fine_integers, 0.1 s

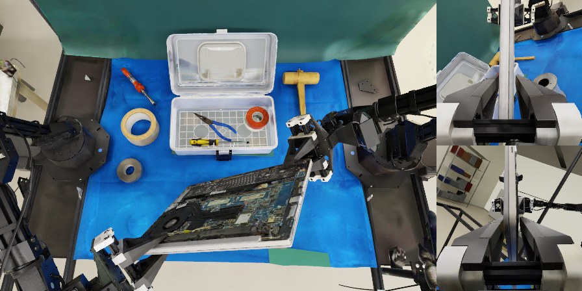R -111 -129 284, -66 66 37, 73 45 51, 15. L -264 122 284, 59 -81 -9, -72 -46 -52, 15. Camera -253 18 818, 33 1 -94, 2 -100 0
-11068,-12894,28415,-1344,-12778,-11895,1512,-26369,12233,28357,15752,-14528,19192,1513

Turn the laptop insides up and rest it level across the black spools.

-10724,-13189,25275,1361,-13780,-13146,0,-25952,11975,25103,14078,-17202,20961,0
